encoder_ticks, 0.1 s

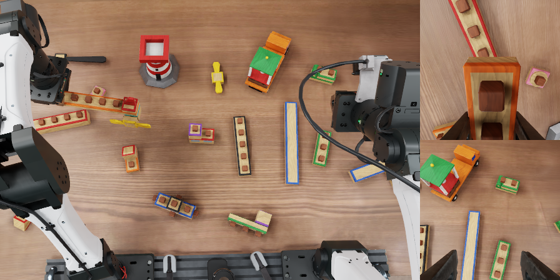R joints 0 65 70 -55 0 0, 305 -254 264, 64 -1 -77, -2 -100 0, 48. L joints 13 119 110 -81 -1 -65, 388 348 146, 0 3 -100, 98 -18 -1, 31. Camera 27 25 885, 31 -2 -95, -3 -100 1
2046,2788,2842,1427,2049,2049,48,2200,3399,3304,1125,2031,1303,31

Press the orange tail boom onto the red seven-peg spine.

2046,2788,2842,1427,2049,2049,49,2247,3418,3202,1231,2052,1135,0
